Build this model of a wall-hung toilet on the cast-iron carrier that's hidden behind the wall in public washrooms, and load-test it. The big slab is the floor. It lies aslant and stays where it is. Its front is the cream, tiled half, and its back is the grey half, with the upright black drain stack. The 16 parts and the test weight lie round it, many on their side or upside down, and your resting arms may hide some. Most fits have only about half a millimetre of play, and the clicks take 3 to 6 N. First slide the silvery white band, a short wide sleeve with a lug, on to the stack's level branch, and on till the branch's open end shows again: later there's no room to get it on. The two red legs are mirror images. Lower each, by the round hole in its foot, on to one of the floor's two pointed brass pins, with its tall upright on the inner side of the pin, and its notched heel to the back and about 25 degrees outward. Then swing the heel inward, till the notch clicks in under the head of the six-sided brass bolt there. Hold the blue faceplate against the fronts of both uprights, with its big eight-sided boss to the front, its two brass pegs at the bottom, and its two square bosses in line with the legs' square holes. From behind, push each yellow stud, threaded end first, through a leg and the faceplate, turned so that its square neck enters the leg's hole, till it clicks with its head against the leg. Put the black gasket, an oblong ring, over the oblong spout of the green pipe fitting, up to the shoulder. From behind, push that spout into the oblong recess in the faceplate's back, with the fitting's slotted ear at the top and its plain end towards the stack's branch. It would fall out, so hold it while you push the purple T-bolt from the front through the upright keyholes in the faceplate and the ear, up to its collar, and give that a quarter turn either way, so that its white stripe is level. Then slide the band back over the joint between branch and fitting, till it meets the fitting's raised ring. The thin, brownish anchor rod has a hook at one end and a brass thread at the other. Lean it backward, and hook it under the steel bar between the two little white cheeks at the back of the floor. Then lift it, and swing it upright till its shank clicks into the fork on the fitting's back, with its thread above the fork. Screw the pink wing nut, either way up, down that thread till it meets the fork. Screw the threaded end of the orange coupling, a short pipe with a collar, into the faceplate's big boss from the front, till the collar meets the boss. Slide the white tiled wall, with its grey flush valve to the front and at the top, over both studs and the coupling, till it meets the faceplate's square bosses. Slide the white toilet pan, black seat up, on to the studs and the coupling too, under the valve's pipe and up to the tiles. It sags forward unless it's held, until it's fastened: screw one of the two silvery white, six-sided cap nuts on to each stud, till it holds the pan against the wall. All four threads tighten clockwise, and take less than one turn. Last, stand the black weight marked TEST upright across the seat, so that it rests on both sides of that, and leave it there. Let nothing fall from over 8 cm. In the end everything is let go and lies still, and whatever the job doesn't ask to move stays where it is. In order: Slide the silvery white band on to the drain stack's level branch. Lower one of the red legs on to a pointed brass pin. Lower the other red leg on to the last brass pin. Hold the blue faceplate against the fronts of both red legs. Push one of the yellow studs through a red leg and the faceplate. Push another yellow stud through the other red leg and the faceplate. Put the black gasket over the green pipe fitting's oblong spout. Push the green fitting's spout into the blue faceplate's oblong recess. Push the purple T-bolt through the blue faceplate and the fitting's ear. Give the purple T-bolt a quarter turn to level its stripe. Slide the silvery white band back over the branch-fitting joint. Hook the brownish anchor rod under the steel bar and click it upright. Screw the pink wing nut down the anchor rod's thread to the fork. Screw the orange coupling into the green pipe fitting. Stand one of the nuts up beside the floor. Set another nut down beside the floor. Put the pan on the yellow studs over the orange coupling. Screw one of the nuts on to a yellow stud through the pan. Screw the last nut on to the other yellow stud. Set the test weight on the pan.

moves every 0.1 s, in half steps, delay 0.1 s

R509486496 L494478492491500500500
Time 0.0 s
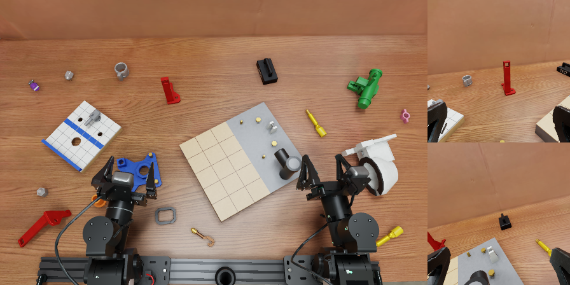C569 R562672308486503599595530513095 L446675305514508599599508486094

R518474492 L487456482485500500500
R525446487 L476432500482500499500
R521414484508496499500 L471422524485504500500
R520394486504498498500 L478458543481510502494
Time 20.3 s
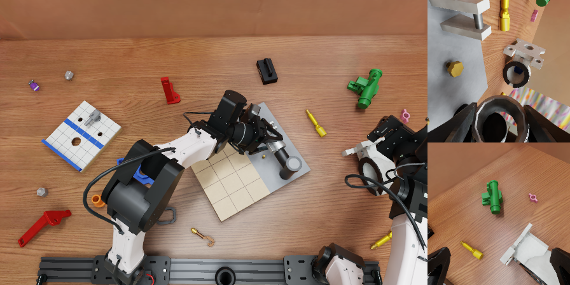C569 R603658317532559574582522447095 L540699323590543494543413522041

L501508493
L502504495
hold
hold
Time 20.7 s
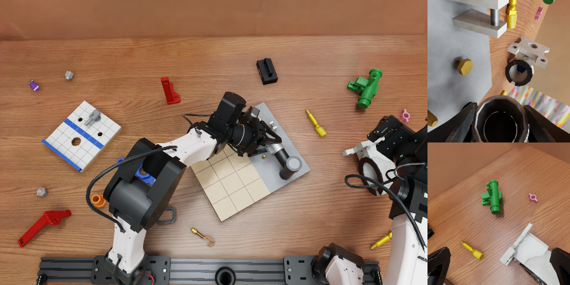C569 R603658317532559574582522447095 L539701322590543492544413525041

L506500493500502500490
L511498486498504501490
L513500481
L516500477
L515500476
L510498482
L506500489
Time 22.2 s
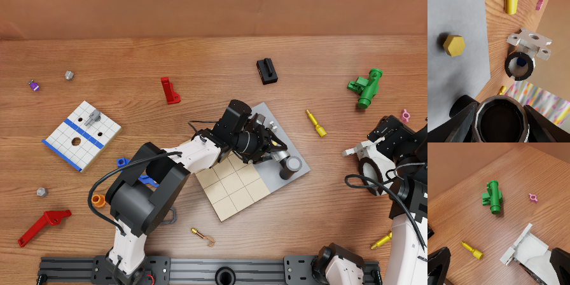C569 R603658317532559574582522447095 L543701316591541490543413525041

L509500485
L509500485
L508500488
L505500491
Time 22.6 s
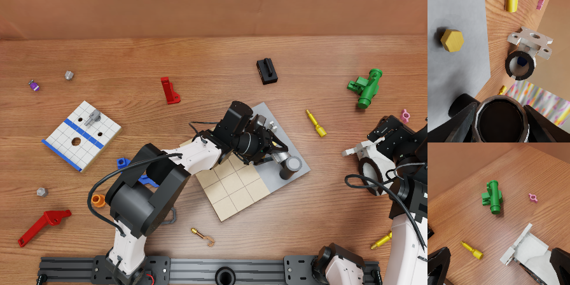C569 R603658317532559574582522447095 L543701315590542490543413524041

L506500493
L505500496
hold
hold
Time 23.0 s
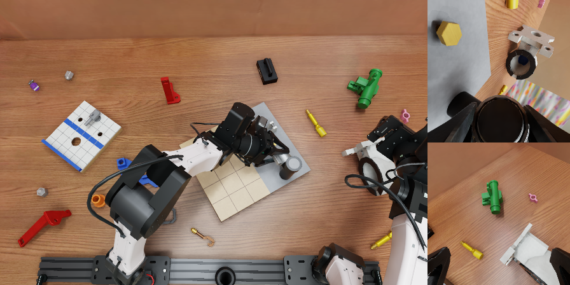C569 R603658317532559574582522447095 L544701314590543490544413524041

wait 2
L499500503500500500514
L499500503500500500514
L499500503500500500512
L493496514
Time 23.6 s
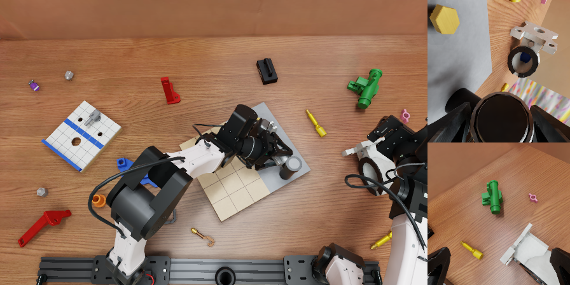C569 R603658317532559574582522447095 L545701312589543488545414524053

L489496520
L492498517
L480492518
L471486518
L468482512
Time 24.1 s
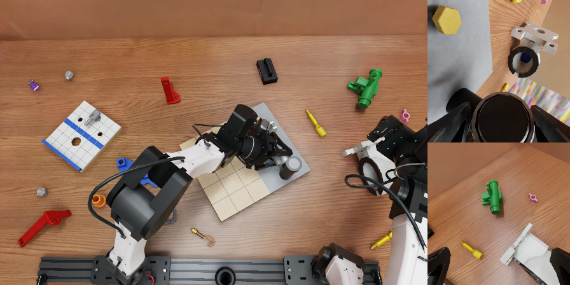C569 R603658317532559574582522447095 L544702313589544489545415525053

L473474503505502496500
L476472500506502495500
L479474498505504496500
L481474497505504496500
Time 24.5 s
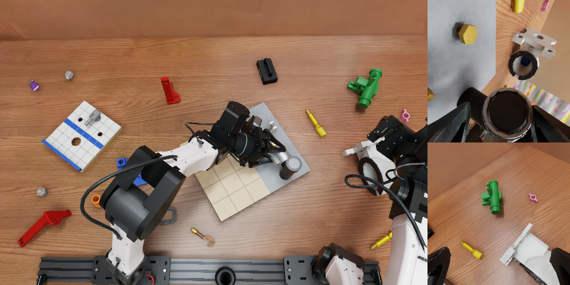C569 R603658317532559574582522447095 L540701314589545491545415526054

L481474497505504496500
L479474498505504496500
L484476498504504494500
L490478498506504493500
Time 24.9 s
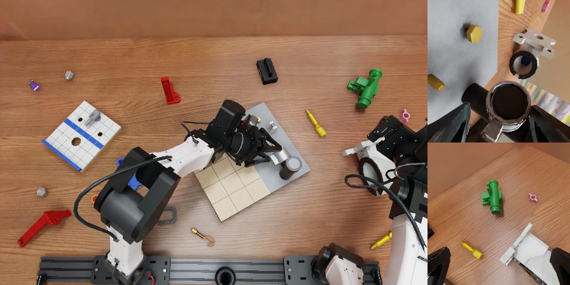C569 R603658317532559574582522447095 L537700315589545491546415527054

L496478495506506493500
L500476496506506493500
L500476496506506493500
L498476496506504493500
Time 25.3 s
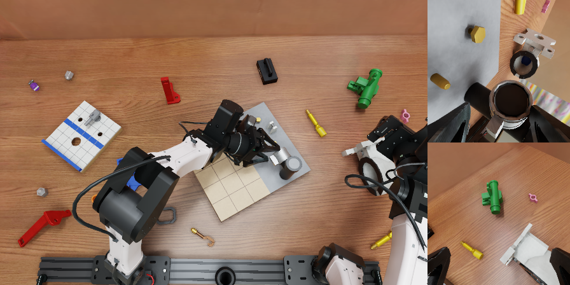C569 R603658317532559574582522447095 L537700315589545491546415527054

L499478498505504496500
L499486498
L500494500
hold
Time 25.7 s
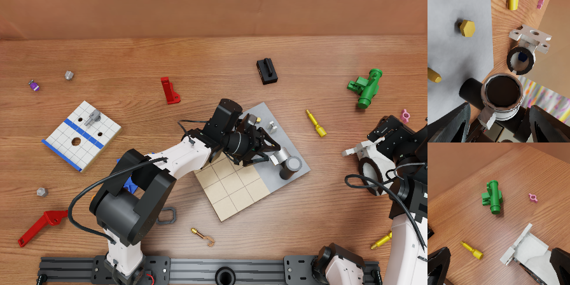C569 R603658317532559574582522447095 L536698314590543490544414524054

hold
hold
L501496502
L502496504
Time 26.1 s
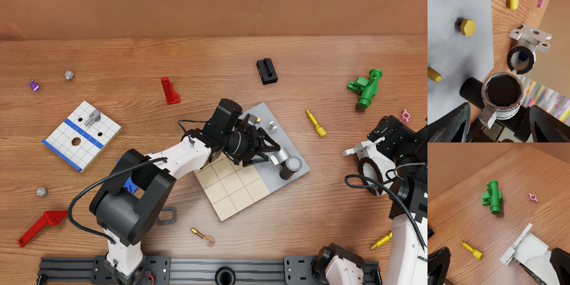C569 R603658317532559574582522447095 L536698314589543489545414524054

L502496504
L503496503
L503496503
L502496504
R500500500499500498500 L496486506503498503500
R498500501498498496500 L490476507503498507500
L483466512508496512500
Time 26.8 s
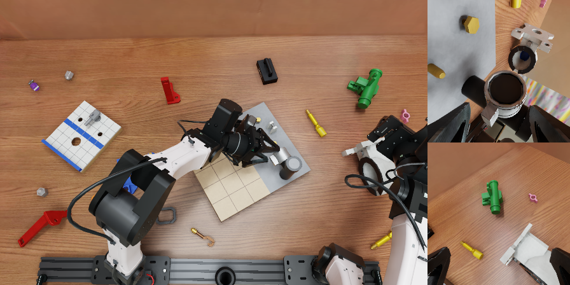C569 R603658317532559574582522447095 L535698313589545488546415526054

L482458519514496511500
L475458527516496515500
L469460529517496519500
L456458538520496524500
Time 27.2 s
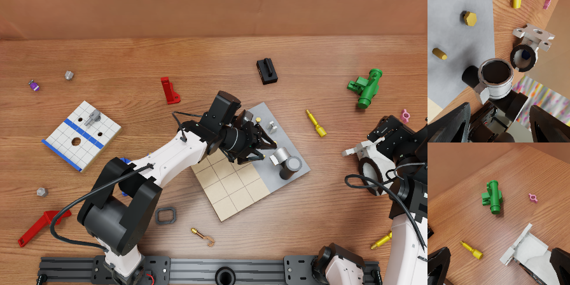C569 R603658317532559574582522448095 L531691314585552489553419527054

L445454544522496525500
L455462542522498521500
L453468546524498520500
L444474545520500524500
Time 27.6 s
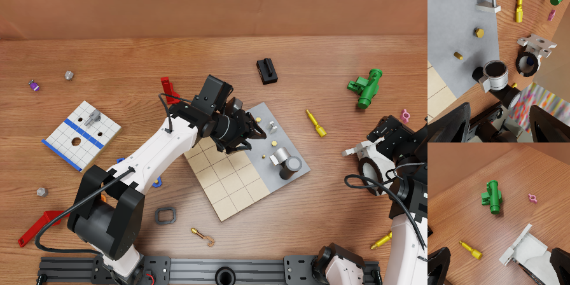C569 R603658317532559574583521448095 L523683318578562493562425524054

L439474550519498527500
L436474557522498525495
L433486556519500529495
L428494559516500530500
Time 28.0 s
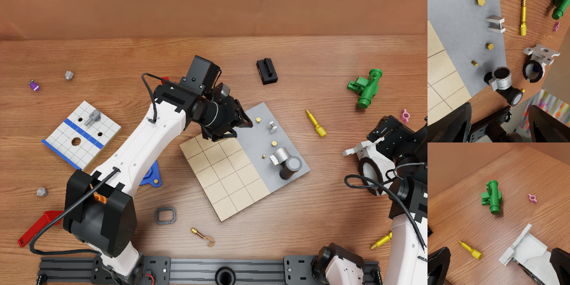C569 R603658317532559574583520448095 L513676324570571498570432521051

L450508549513500525500
L448520550510500526500
L441524549504500529500
L427520562508500532500
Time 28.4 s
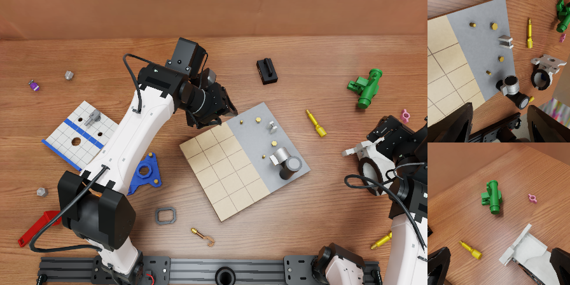C569 R603658317532559574583520448095 L503671330562578503577438517050

L444522552509500525500
L443526550508500527500
L439526550504500529500
L424526561506498532500
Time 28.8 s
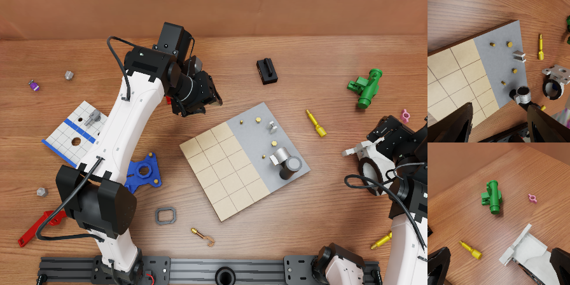C569 R603658317532559574583520448095 L494669336554584507583446516050

L442530551503500527500
L441534549504500529495
L436536553503500531495
L422536561505498535500
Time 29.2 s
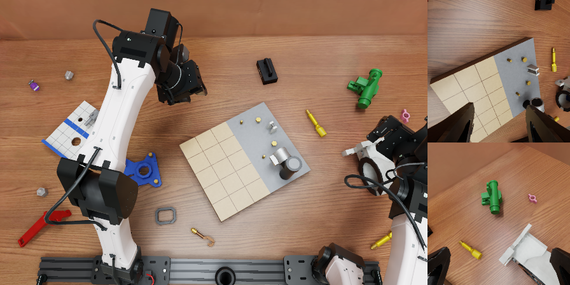C569 R603658317532559574583520448094 L484667343544589511588455514046

L437538550502498530500
L438544548503498531500
L435548551503498536500
L425552558503496540500
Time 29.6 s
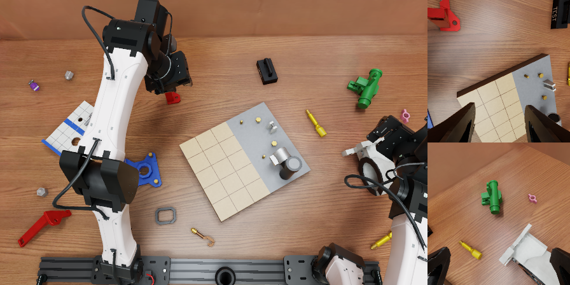C569 R603658317532559574583520448094 L475668350534593516592464514045

L425566558502496543500
L435572549501496541500
L445570543501496537500
L453562537501496532500
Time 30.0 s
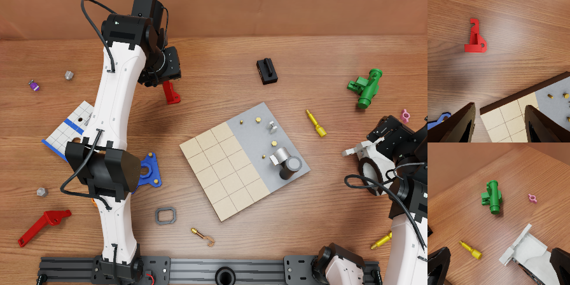C569 R603658317532559574583520448094 L467672358518596521597478514045

L464558523496496526500
L472568515491496524500
L479576512490498522500
L483578510489498520500
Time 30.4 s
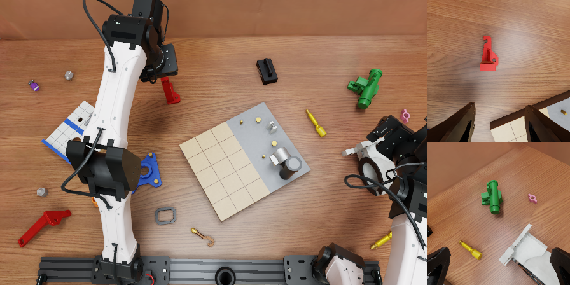C569 R603658317532559574583520448094 L463673362510596527598486514045

L487576506488498521500
L491570504489498520500
L490570507491498519500
L491572504489498518500
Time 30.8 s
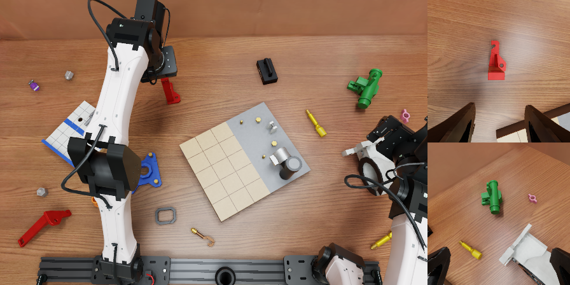C569 R603658317532559574583520448094 L461677364504596528598491515045

L496564500490498516500
L500558500489500514500
L501556497488500512500
L501550497490500511500
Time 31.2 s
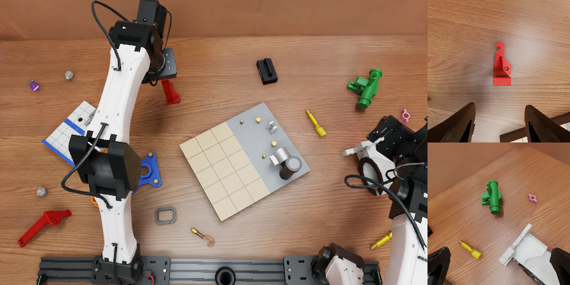C569 R603658317532559574583520448094 L460679365501596528599494516045

L501550497489500509500
L503550497489500509500
L503546497491500509500
L501530497494500505500
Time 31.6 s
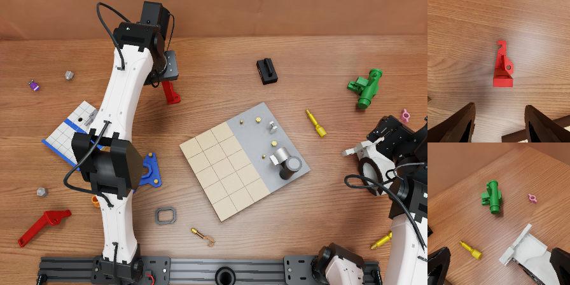C569 R603658317532559574583520448094 L460682364499597525599497516045

L497510499
hold
hold
hold
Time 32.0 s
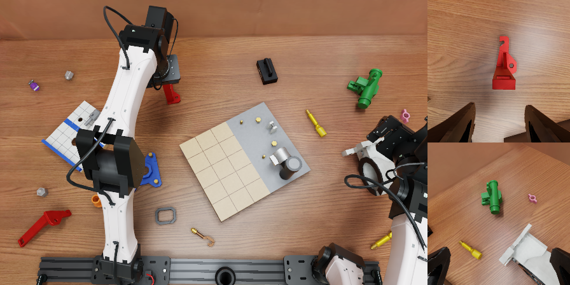C569 R603658317532559574583520448094 L460685364497597523599500515045

hold
L496520511500498500495
L493542519500498500495
L492562521
L493568514494500501500
L495556509
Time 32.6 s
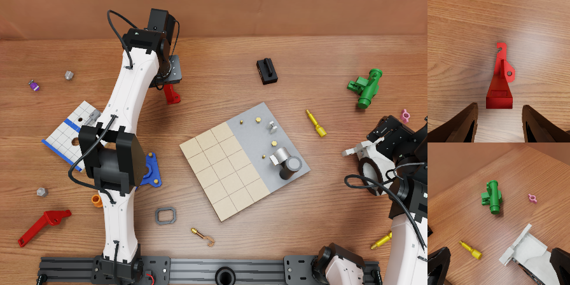C569 R603658317532559574583520448094 L461691367497597525599499515041

L494542507
L493534508
L492530506
L491530504
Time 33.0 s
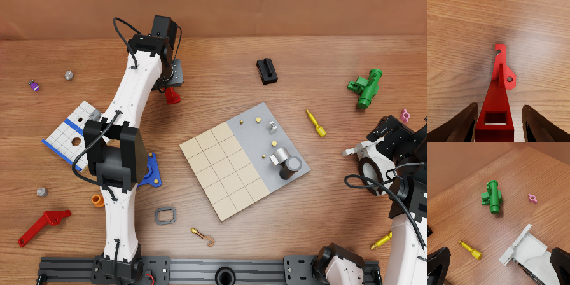C569 R603658317532559574583520448094 L461697369497597524599499515041

L492524501
L490522502
L490522502
L490526502
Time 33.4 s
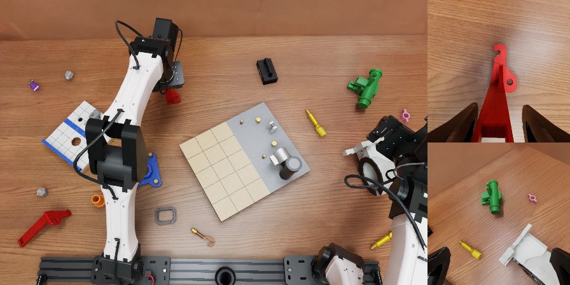C569 R603658317532559574583520448094 L461699370497597524599499515041

L489524500
L489520500496500502494
L489514500498500501494
L489510500
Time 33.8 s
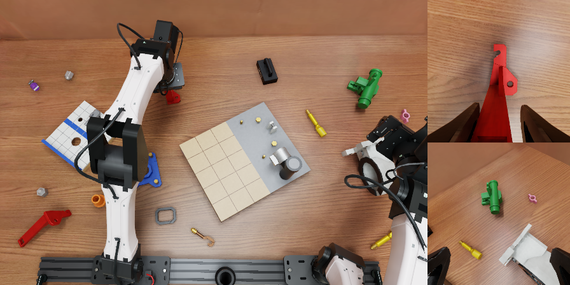C569 R603658317532559574583520448094 L461702370497597524599499515037

L489508500
L489504500
L489502500
L489504500498500501485
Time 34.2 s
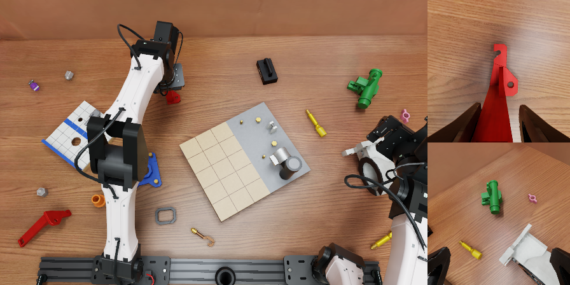C569 R603658317532559574583520448094 L461702370497597524599499515035

L494502501498500501485
L496502500498502501493
L500502500
hold
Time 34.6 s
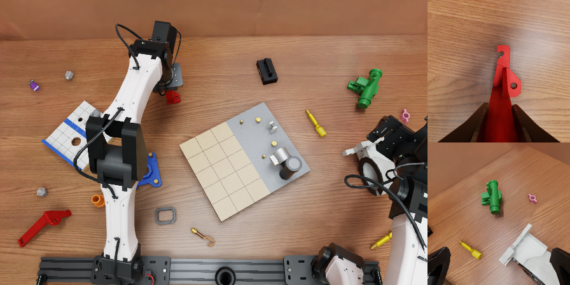C569 R603658317532559574583520448094 L460702370497597524599500515022

hold
L498502501500500500478
L499502503500500500478
L500502500500500500479
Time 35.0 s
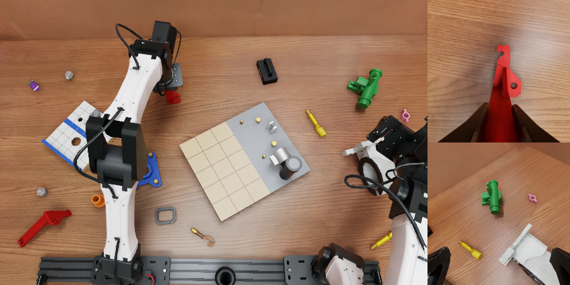C569 R603658317532559574583520448094 L460702370497597524599500515022

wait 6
R502500499499500498500 L501480497499504498490
R503500501 L503458497499508498490
L515432495501524497490
L532412499507538497490
L553398496513548494490
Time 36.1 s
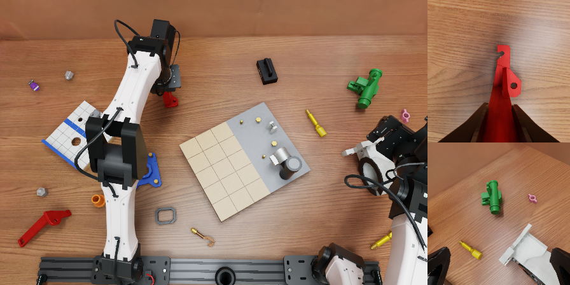C569 R603658317532559574583520448094 L459700367496598518600503509022

L567392487514554492490
L578392473514556492490
L593386469517556488490
L583388475521546488490
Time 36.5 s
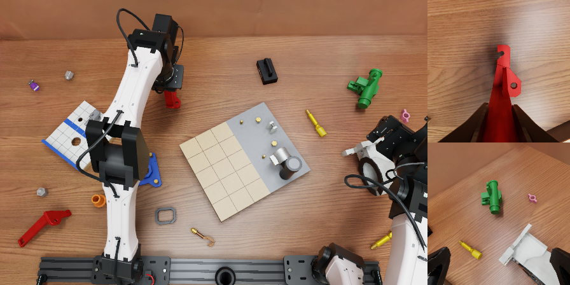C569 R603658317532559574583520448094 L461695365498599515599503490022

L584384473522542486490
L584384467520540486490
L582392463518538487490
L589396460520540486490
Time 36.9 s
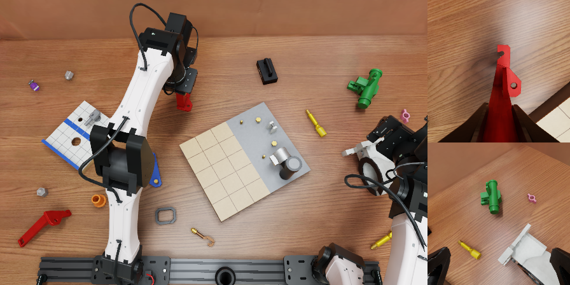C569 R603658317532559574583520448094 L472689360503599514594502467022

L592396456520540486490
L590400451518538485490
L591410444514538487490
L593416443513538485490
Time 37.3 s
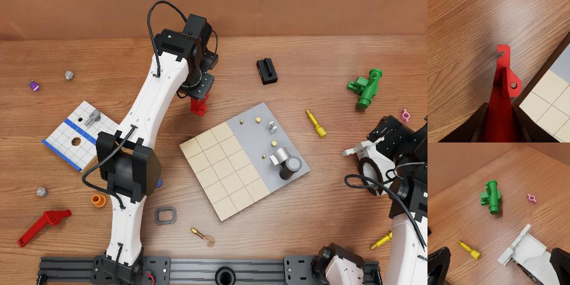C569 R603658317532559574583520448094 L484684354507599514587501450022

L588418443513538485490
L592418441515538484490
L590420437513540485490
L587424439513538485490
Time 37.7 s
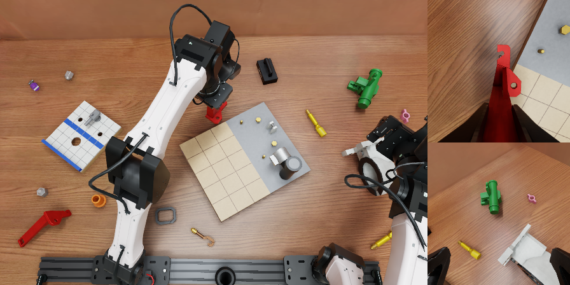C569 R603658317532559574583520448094 L495682348510599513576501435022

L588430436510540484490
L588430438512540483490
L580430444511536482490
L584436442511540482490
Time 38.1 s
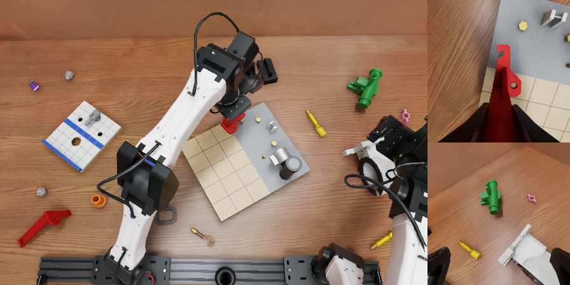C569 R603658317532559574583520448094 L507681340512599510562500422022

L586440442511544482490
L574442449510538482490
L574452451510542482490
L572464454507542481490
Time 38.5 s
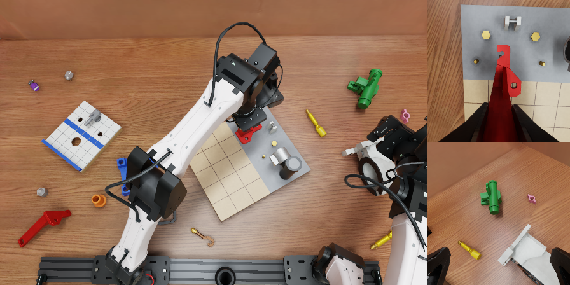C569 R603658317533559574583520448094 L516681334515599507547499412022

L561468461508536483490
L556482464504536485490
L548494465503536488490
L543504465500534489490
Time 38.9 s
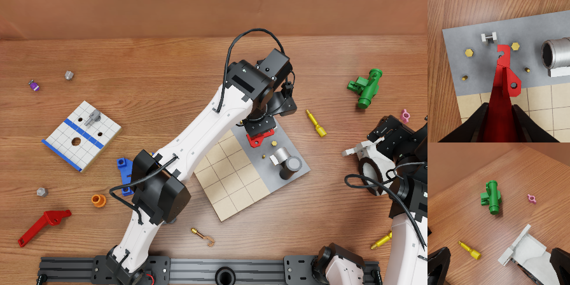C569 R603658317533559574583520448094 L523680331519598508533501406022

L535502466498528490490
L530500469498524490490
L527500472500522489490
L525498473498520490490
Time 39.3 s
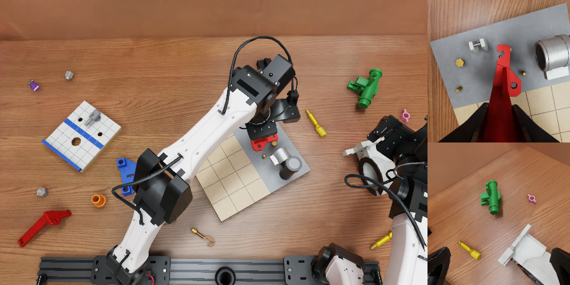C569 R603658317533559574583520448094 L526685330521598505520501402022

L525494473498520490490
L528492474500520489490
L528498474500520489490
L525496473498518490490
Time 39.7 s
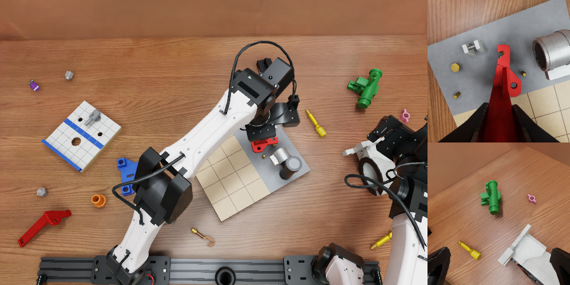C569 R603658317533559574583520448094 L527687329521598504513501401022

L525488473498514490490
L524482476498510490490
L524482476498508490490
L525482478498506490490
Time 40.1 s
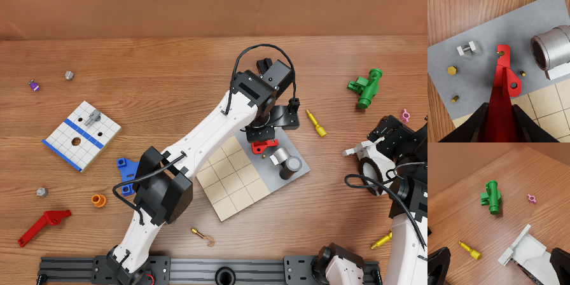C569 R603658317533559574583520448094 L527689329521598503509501400022

L524482476498506490490
L520484480498506490490
L511484486499504492490
L505480496
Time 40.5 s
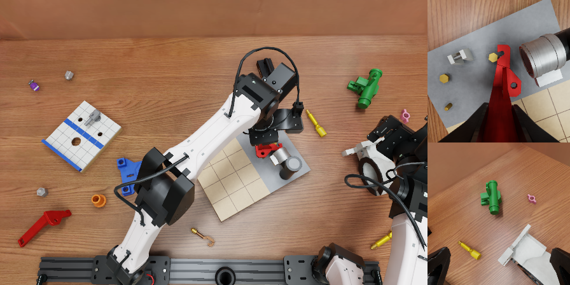C569 R603658317533559574583520448094 L529689327523597500507499400022

L502480499
L501480502
L499482503
L499482503
